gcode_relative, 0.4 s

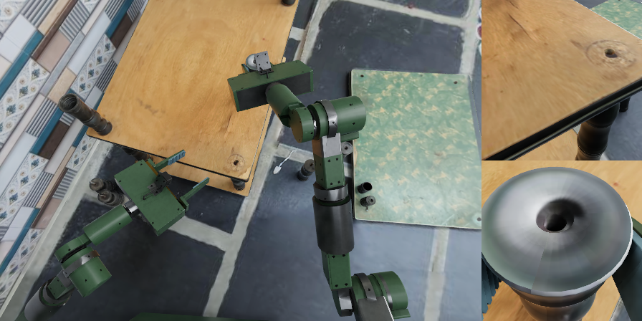R 889 -101 495, 78 26 -58, 32 -95 0, 45. L 660 43 416, 67 -66 -34, -71 -71 -1, 86. Base. Camera 507 -105 1009, 29 5 -96, 5 -100 -4

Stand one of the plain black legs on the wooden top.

T1 G91 G1 X0.7 Y0.0 Z-6.7 A0.1 B0.0 C-0.1 S0.0
